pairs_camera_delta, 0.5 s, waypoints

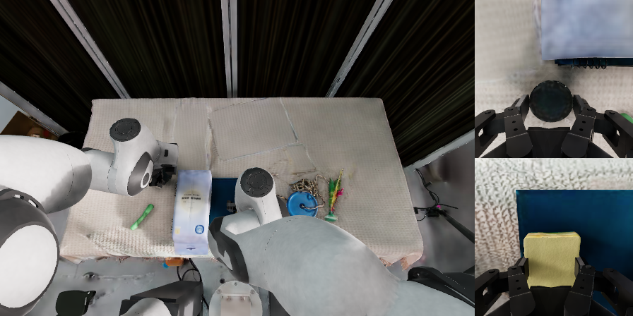R 34 171 835, -2 37 93, -100 -2 -1, 52. L -259 55 886, -1 37 93, 0 93 -37, 55. Camera 879, 1 -38 -93

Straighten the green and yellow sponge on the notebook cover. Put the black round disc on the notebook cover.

R: position x=+11 y=+0 z=+2 rotation rx=-0.7 ry=+0.0 rz=+0.0 grip=-40 | L: position x=-3 y=-4 z=-31 rotation rx=-0.7 ry=+0.5 rz=+0.5 grip=-40
